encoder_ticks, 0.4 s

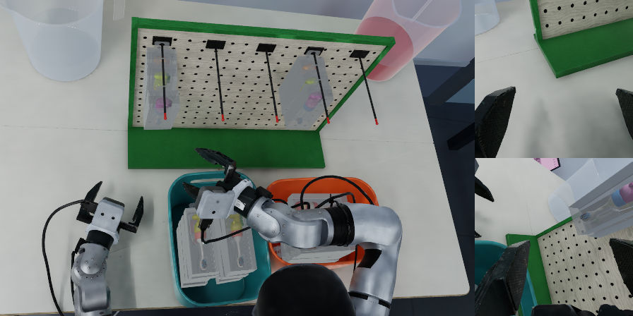R joints -102 -42 68 -27 64 51 -20, 310 92 236, 63 70 -33, 62 -21 75, 67. L joints -2 26 12 -10 -16 15 -26, 327 218 56, 92 -30 -25, -33 -94 -9, 82. Camera 8 211 978, 39 -24 -89, -7 -97 23
886,1573,2818,1743,2779,2625,1824,67,2030,2346,2188,1940,1865,2220,1748,82

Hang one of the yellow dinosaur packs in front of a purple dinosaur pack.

722,1454,2972,1755,2527,2457,2336,68,2030,2346,2188,1940,1865,2220,1748,82
